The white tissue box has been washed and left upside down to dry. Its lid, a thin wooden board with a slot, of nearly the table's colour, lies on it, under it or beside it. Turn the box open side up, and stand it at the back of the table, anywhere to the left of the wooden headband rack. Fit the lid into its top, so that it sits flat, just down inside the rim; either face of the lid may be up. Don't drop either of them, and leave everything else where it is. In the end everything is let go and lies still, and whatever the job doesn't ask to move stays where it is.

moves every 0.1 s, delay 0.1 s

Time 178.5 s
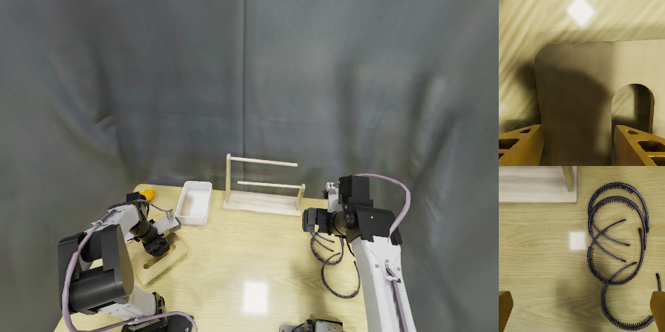C546 R563643330504588547600500491094 L429694335519598508564494424046

L495486511505500502490
L496489507503500502490
L496489508504500502490
L497489508504500502490
L497491507503500502490
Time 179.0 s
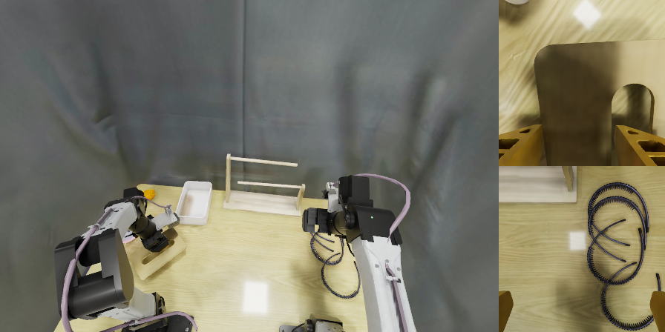C546 R563643330504588547600500491094 L428691337518598510564496424046

L497493505
L498496502
hold
hold
hold
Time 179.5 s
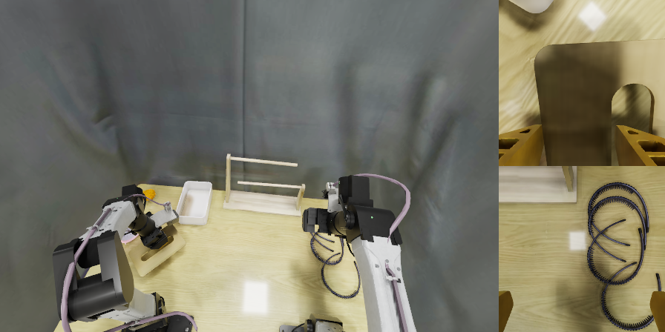C546 R563643330504588547600500491094 L427688339517598513564499424046

hold
hold
L503482512500490500490
L507464523500479500490
L512464542502470500490
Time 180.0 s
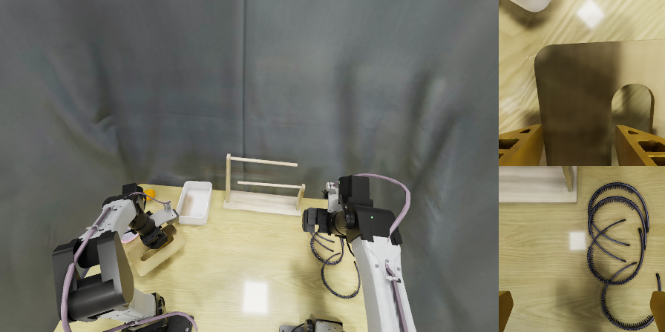C546 R563643330504588547600500491094 L428685339516598512567498426046

L514475552501463500490
L517493556498460498490
L517506557495458497490
L516511557496459498490
L515512558497460499490
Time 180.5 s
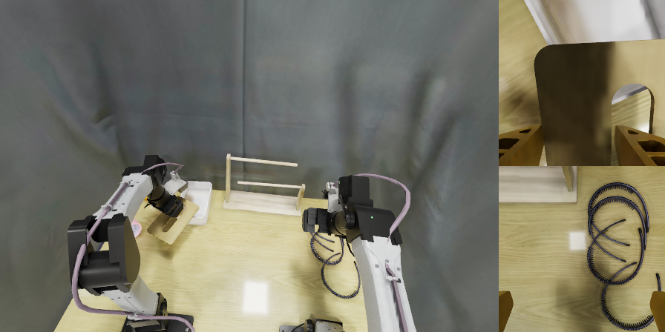C546 R563643330504588547600500491094 L436675362509598520589501455046

L512514550498467499490
L509518542498473500490
L506522531498481500490
L505525525498488500490
L502520515498493501490
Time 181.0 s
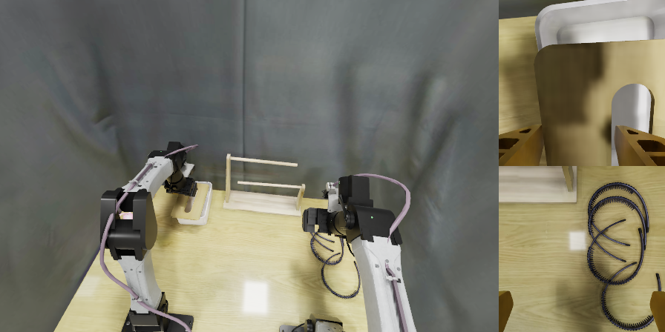C546 R563643330504588547600500491094 L443679381504598521599500485046

L500514509499495501490
L499509505499497501490
L499508504
L499508504
L499510503
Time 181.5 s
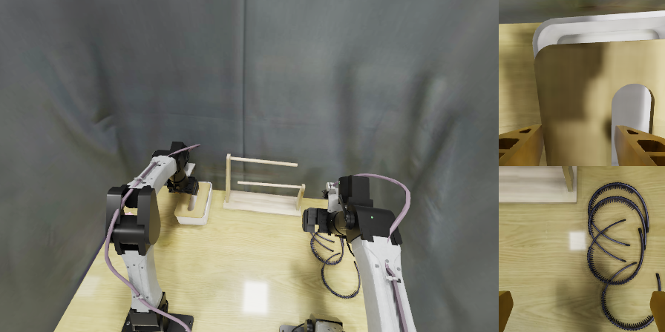C546 R563643330504588547600500491094 L443681383503598520599500489046

L500508502
L500505502
L500502501
hold
hold
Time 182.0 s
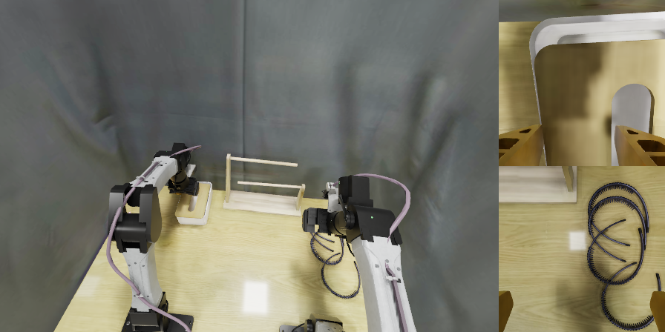C546 R563643330504588547600500491094 L443683383502598519600500491046

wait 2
L499501503
L499503505
L499503505
L498504504
L498505504
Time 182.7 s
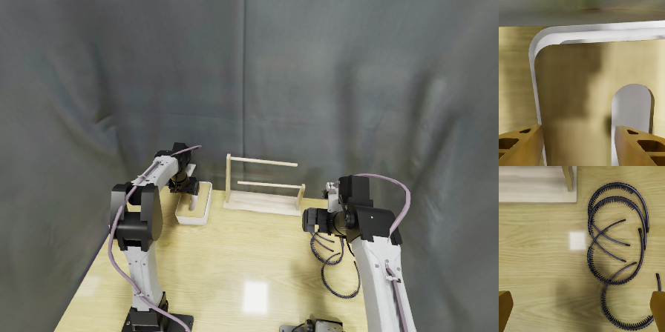C546 R563643330504588547600500491094 L443684385502598519600500491046

L498503503
L499502501
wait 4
L499501501
L500503501
L500503501500501500514
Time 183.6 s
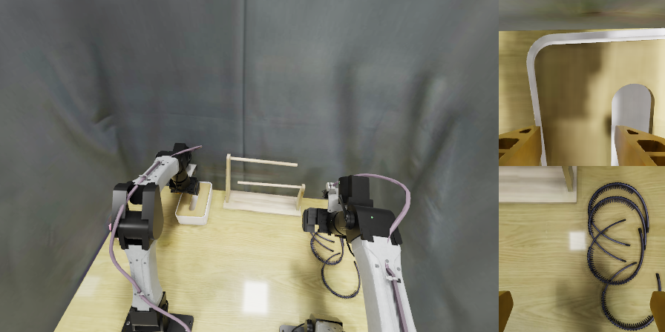C546 R563643330504588547600500491094 L443685386502598520600500491046

L500502500500501500511
L500501499500501500510
hold
L500501498
L500501498
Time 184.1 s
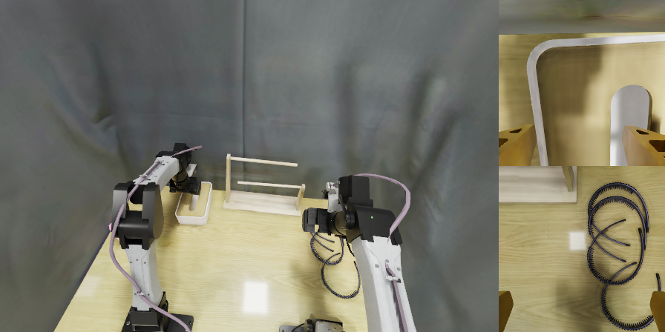C546 R563643330504588547600500491094 L443686387502598520600500491057

L500494498
L500487498
L500469495502500500500
L499453494507500500500
L499438488504500500500
L498425484502500500500
L498441493504500500500
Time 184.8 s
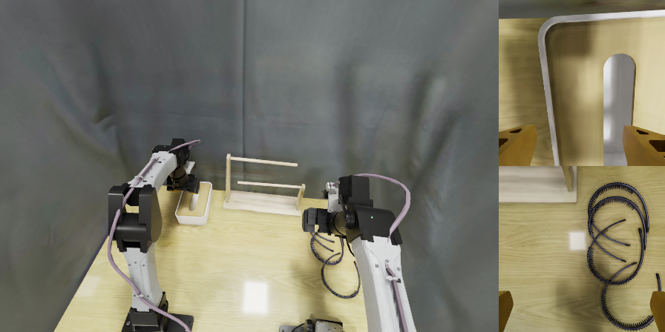C546 R563643330504588547600500491094 L443675382502599516600500490057

L498465500505500500500
L498485498
L498491496
L497492497
L497492497
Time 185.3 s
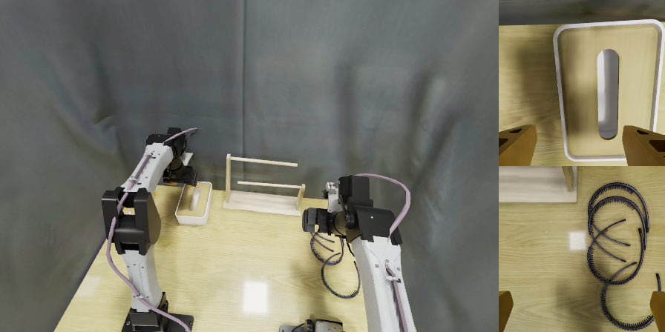C546 R563643330504588547600500491094 L443665382502598518600500490057

L498492498
L498492499
L499492499
L499493500
L499496500
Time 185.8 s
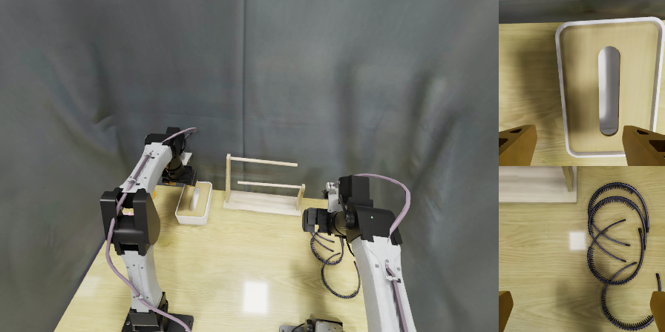C546 R563643330504588547600500491094 L443664381502598519600500490057

hold
hold
hold
hold
hold
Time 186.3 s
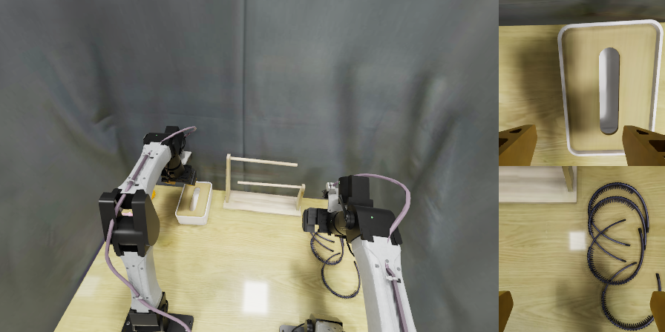C546 R563643330504588547600500491094 L442663381502598520600500490057

hold
hold
hold
hold
hold
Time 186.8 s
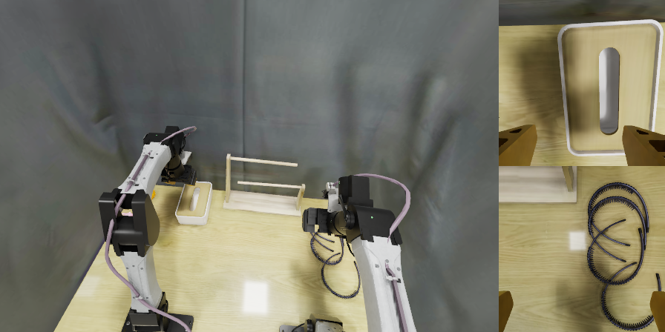C546 R563643330504588547600500491094 L442663381502598520600500490057

hold
hold
hold
hold
hold
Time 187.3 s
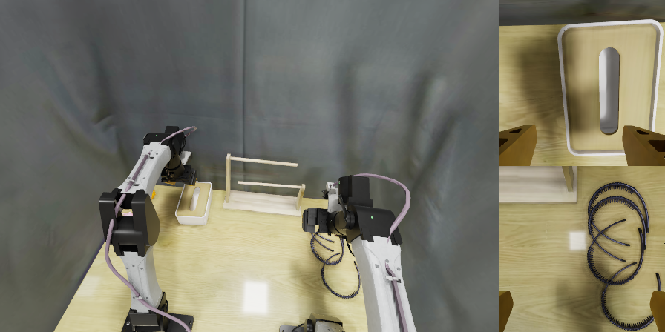C546 R563643330504588547600500491094 L442663381502598520600500490057

done
